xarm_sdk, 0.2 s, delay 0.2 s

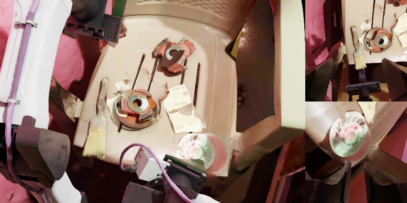R 142 -93 72, 72 -13 -68, 61 -35 71, 23. L 374 154 253, 37 -7 -93, -18 -98 1, 87. Camera 13 1 801, 37 3 -93, 7 -100 0
right.set_servo_cartesian([142.3, -93.4, 72.4, 133.7, -10.2, 70.5])
right.set_gripper_position(228)
left.set_servo_cartesian([373.8, 154.1, 253.1, 179.5, -21.9, -10.2])
left.set_gripper_position(846)

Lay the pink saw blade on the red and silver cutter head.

right.set_servo_cartesian([134.3, -95.6, 45.3, 123.2, -0.2, 81.7])
right.set_gripper_position(223)
left.set_servo_cartesian([373.3, 153.1, 264.9, 179.8, -23.9, -10.3])
left.set_gripper_position(849)
